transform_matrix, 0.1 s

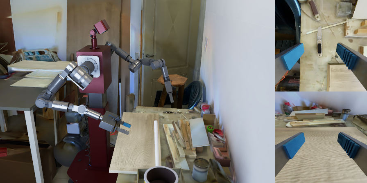R 283 -390 113, 92 0 -39, 0 -100 0, 74. L 556 99 125, 27 -2 -96, 6 -100 3, 73. Camera 477 -1713 842, -10 93 -34, 99 10 0
right matrix: 0.390 0.003 0.921 0.283 0.004 -1.000 0.002 -0.390 0.921 0.003 -0.390 0.113; gripper: 0.074
left matrix: 0.961 0.056 0.272 0.556 0.063 -0.998 -0.016 0.099 0.271 0.033 -0.962 0.125; gripper: 0.073

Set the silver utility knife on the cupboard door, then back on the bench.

done
